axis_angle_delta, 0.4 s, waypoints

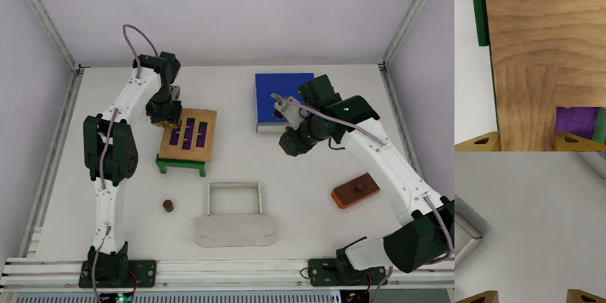R 282 -153 217, 32 29 -90, 67 -74 0, 31. L 419 190 93, -1 0 -100, -9 -100 0, 24. Camera -168 6 954, 50 0 -87, -1 -100 -1

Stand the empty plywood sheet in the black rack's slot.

right position: 0.0 0.0 0.0; rotation: 0.12 0.52 -0.85 0.1; gripper: 3.0
left position: 1.6 1.9 9.5; rotation: 0.01 -1.00 0.09 19.6; gripper: 0.0
